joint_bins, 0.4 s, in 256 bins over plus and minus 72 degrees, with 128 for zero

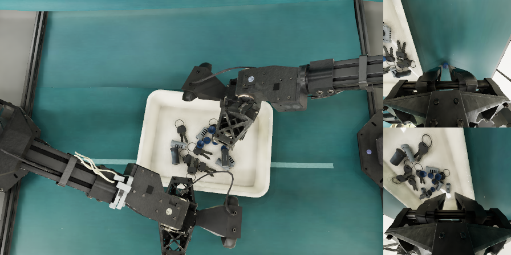R joints -9 15 19 1 57 18, 60 -90 49, 0 -2 -100, 89 -46 1, 25. L joints -19 29 2 0 60 -14, -147 39 22, 1 2 -100, -100 9 -1, 18. Camera -179 -3 797, 29 2 -96, 2 -100 -2

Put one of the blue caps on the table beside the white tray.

128 132 130 128 121 128 104 128 128 129 128 126 127 47
